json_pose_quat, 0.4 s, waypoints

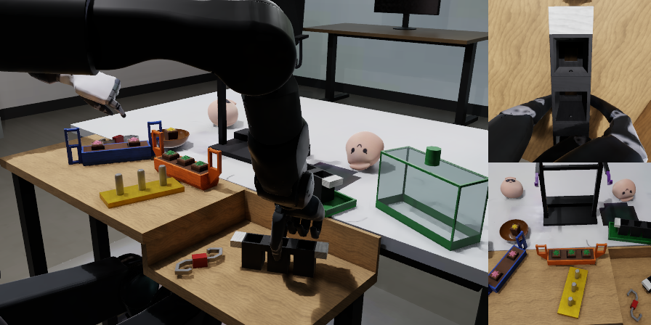R 442 -301 -30, -8 14 -99, 87 49 0, 35, tips -4 92 169, -5 145 185, -15 93 120, -33 96 122, -55 97 119. L 535 342 82, 58 14 -81, 24 -97 0, 34, tips -1 109 159, -1 165 168, 8 104 106, 27 105 107, 46 109 110. Camera -155 -801 418, 67 66 -34, 70 -72 -1
{"right": {"position": [0.442, -0.301, -0.030], "rotation": [0.072, -0.502, -0.861, -0.040], "gripper": 0.035, "thumb": [-0.004, 0.092, 0.169], "index": [-0.005, 0.145, 0.185], "middle": [-0.015, 0.093, 0.120], "ring": [-0.033, 0.096, 0.122], "little": [-0.055, 0.097, 0.119]}, "left": {"position": [0.535, 0.342, 0.082], "rotation": [0.035, -0.943, -0.115, -0.310], "gripper": 0.034, "thumb": [-0.001, 0.109, 0.159], "index": [-0.001, 0.165, 0.168], "middle": [0.008, 0.104, 0.106], "ring": [0.027, 0.105, 0.107], "little": [0.046, 0.109, 0.110]}}

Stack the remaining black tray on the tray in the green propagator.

{"right": {"position": [0.520, -0.284, 0.098], "rotation": [0.034, -0.622, -0.781, -0.039], "gripper": 0.000}, "left": {"rotation": [0.035, -0.943, -0.116, -0.309], "index": [-0.001, 0.166, 0.168]}}
